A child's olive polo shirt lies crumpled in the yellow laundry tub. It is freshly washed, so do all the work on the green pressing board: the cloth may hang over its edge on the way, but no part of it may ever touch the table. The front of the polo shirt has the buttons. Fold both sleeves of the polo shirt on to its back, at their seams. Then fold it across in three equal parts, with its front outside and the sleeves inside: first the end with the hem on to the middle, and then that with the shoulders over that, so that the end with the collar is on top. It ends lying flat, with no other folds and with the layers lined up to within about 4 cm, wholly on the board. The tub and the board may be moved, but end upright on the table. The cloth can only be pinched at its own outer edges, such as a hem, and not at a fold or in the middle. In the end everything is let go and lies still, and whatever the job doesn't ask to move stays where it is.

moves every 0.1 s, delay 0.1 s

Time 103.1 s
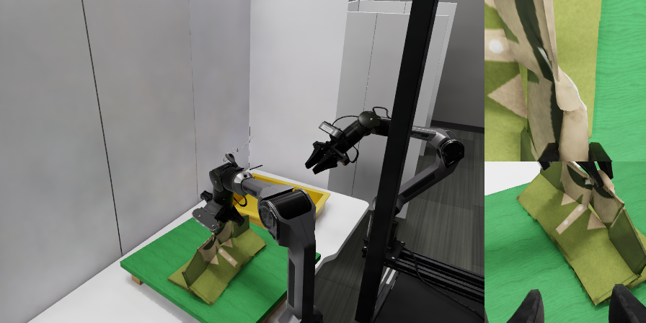C525 R551628511423548459453501589030 L482666493493592539421471554012

L476524515491501491490
L477524515491501491490
L484513509494501494519
L492501504498501498519
L496493501500501500514
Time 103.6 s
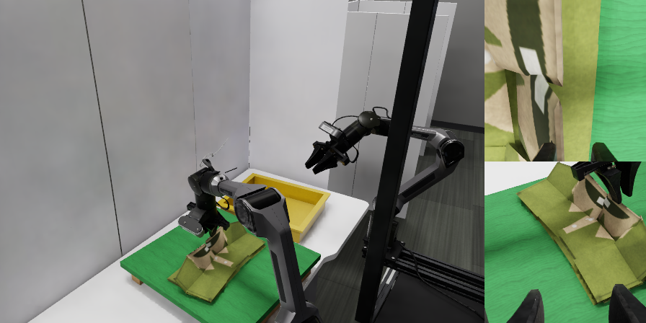C525 R551628511423548459453501589030 L475677498503596529418485556028

L497491500
L497491500
L498492500
L498494500
L501477494503500502500
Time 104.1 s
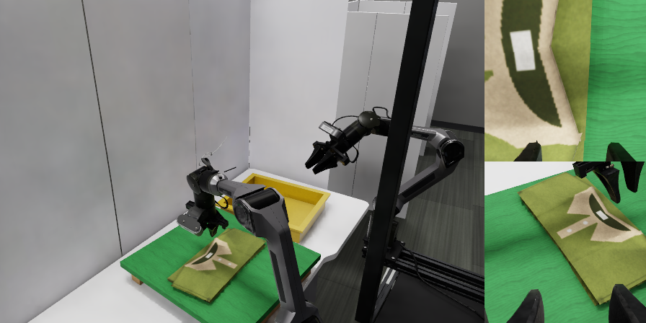C525 R551628511423548459453501589030 L475676498502596529418485556030

L504460488505499503500
L511454473506499504500
L517459460505499504500
L520467451504499503500
L521470449503499503500
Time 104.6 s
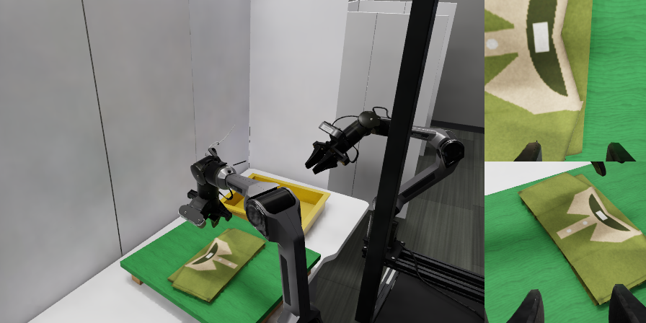C525 R551628511423548459453501589030 L478659487497593536419477554030

L514480466
L508491483
L504500494
L502502498
L502501499
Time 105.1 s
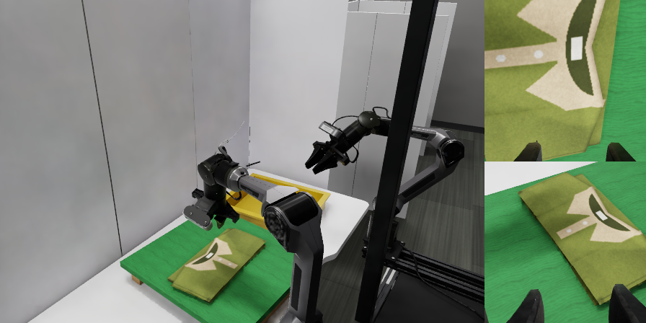C525 R551628511423548459453501589030 L482654479496593537419475553030

L502500499
hold
hold
hold
hold
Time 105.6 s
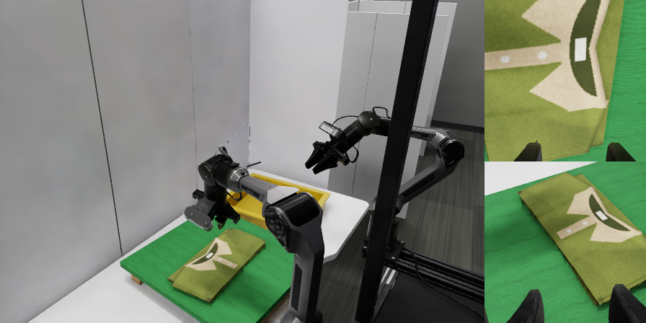C525 R551628511423548459453501589030 L482654478496593537419475553030

hold
hold
hold
hold
hold
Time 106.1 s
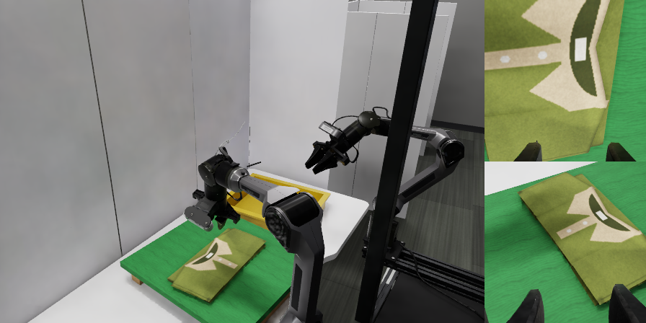C525 R551628511423548459453501589030 L482654478496593537419475553030

hold
hold
hold
hold
hold
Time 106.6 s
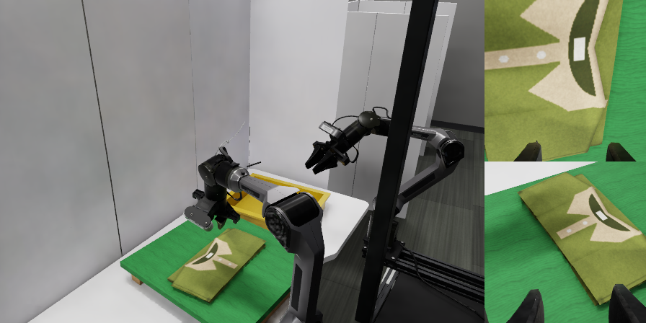C525 R551628511423548459453501589030 L482654479496593537419475553030

done
